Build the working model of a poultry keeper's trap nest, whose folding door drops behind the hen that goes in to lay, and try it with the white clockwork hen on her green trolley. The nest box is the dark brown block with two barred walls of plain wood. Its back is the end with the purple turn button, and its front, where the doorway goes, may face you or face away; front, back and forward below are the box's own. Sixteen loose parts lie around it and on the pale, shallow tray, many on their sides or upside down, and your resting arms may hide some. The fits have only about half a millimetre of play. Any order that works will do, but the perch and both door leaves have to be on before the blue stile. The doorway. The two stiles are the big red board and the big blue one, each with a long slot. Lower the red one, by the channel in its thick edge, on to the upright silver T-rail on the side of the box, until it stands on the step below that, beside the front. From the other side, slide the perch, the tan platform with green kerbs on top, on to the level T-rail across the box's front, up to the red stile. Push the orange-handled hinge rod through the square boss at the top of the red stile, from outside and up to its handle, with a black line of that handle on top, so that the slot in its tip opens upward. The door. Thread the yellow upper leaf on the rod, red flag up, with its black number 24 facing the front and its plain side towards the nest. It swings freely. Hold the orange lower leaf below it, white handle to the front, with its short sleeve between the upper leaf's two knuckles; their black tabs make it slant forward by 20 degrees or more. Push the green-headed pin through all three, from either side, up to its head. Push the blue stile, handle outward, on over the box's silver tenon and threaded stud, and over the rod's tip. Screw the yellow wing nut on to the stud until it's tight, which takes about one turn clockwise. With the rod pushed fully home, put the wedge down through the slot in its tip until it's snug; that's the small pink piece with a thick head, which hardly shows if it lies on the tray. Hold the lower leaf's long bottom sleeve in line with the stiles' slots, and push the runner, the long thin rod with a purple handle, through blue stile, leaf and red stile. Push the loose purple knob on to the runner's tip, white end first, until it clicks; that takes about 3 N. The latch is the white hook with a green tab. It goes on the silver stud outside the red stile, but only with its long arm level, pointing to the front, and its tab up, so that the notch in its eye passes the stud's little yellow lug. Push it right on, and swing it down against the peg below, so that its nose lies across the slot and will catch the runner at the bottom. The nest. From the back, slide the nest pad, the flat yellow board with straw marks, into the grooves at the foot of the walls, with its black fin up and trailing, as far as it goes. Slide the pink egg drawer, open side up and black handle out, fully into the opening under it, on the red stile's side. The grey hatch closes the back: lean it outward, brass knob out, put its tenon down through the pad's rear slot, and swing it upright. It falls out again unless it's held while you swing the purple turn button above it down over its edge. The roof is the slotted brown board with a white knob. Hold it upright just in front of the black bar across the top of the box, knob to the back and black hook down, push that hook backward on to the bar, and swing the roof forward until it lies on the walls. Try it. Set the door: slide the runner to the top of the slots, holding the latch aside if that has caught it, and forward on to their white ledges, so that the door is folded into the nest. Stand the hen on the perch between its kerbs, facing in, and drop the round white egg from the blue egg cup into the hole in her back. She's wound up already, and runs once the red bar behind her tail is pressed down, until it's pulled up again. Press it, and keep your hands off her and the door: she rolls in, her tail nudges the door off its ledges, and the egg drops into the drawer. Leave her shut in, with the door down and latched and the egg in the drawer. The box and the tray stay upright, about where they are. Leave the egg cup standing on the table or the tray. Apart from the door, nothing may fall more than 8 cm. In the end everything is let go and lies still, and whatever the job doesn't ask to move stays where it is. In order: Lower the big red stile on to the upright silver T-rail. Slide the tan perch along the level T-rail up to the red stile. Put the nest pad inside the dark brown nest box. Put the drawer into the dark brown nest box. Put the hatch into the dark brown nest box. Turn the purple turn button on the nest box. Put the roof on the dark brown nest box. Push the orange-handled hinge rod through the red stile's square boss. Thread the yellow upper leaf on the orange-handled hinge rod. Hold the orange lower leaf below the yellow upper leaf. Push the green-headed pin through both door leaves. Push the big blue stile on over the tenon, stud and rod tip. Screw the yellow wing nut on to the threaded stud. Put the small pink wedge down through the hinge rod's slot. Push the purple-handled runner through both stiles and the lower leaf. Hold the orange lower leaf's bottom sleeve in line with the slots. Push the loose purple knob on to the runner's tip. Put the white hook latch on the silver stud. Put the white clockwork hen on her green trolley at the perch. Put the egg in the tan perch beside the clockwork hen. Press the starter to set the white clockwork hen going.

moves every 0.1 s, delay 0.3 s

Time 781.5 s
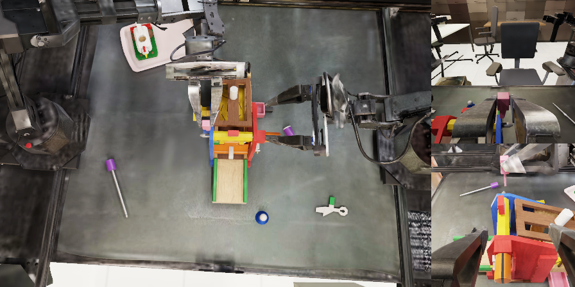C576 R523663302405531504503497600063 L494659298498528404600498497015

R494495501
R495494501
R496495501
R496495501
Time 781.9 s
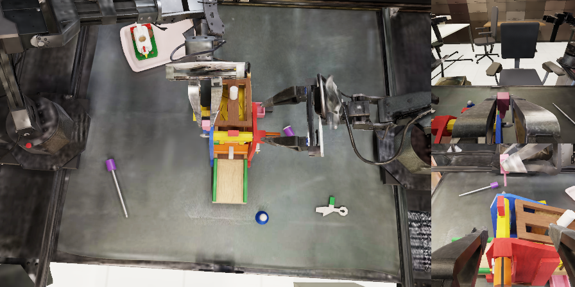C576 R521664302405531504503497600063 L494659298498528404600498497015

R496495501
R496495501
R496496501
R496495501
R497497501
R498496500
R498496501
R498498500
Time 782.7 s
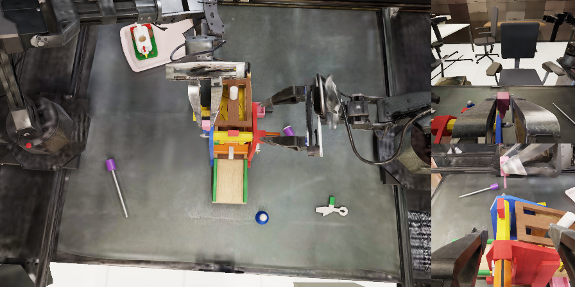C576 R521664302405530504503497600063 L494659298498528404600498497015

R498498500
R499498500
hold
R498498500
R499498500
hold
hold
hold
R498497500
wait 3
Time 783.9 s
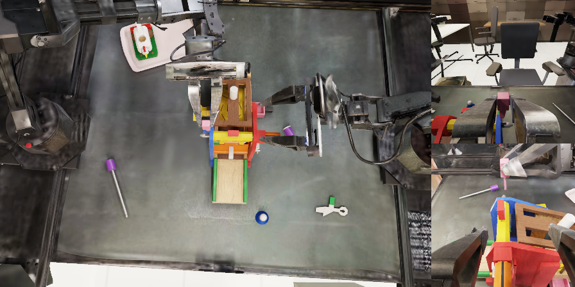C576 R520663302404529504503497600063 L494659298498528404600498497015

hold
L499502499
L498503499500500501490
L498504499
L499504498501501501490
L499505499
L498504498
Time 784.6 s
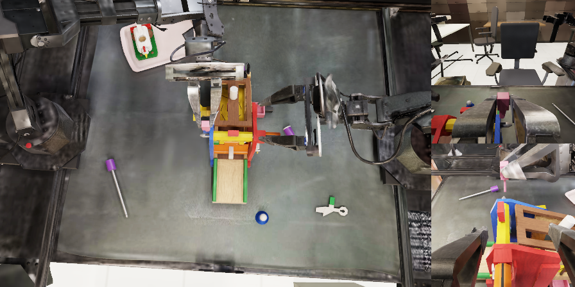C576 R520663302404529504503497600063 L493660297498527404600499497015

L499505499
L500505499
L500505499
L500505499
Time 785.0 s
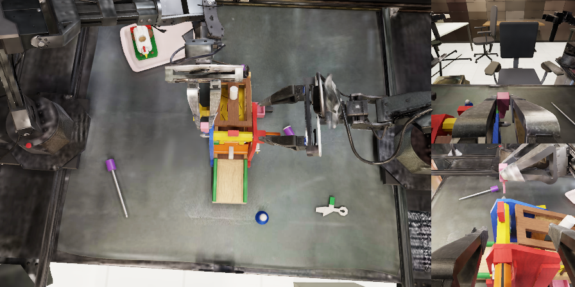C576 R520663302404529504503497600063 L493661297497528404600499497015

L500503499
L500502500
hold
hold
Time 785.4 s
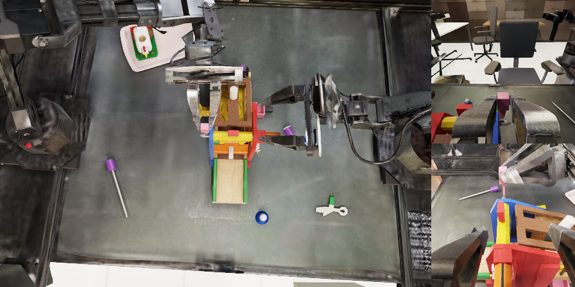C576 R520663302404529504503497600063 L493662297497528404600499497015

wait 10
L500502500500501501490
L500503500
L501504500
L501503500
L501503500
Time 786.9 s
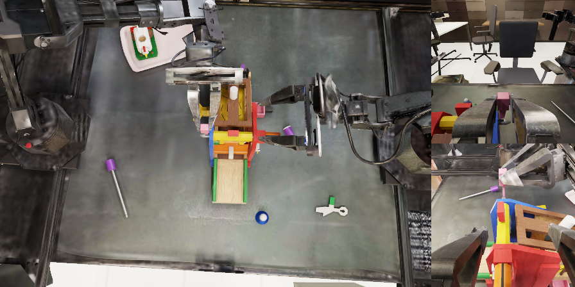C576 R520663302404529504503497600063 L493664297496528404600500496015

L501504500
L501503500
L501503500
L501502500
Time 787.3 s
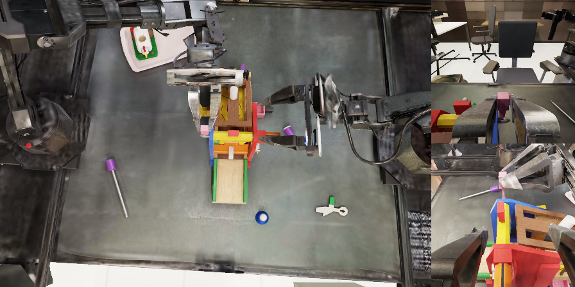C576 R520663302404529504503497600063 L493665297496528404600500495015

L501503500
L500503500
L500503500
L500503500
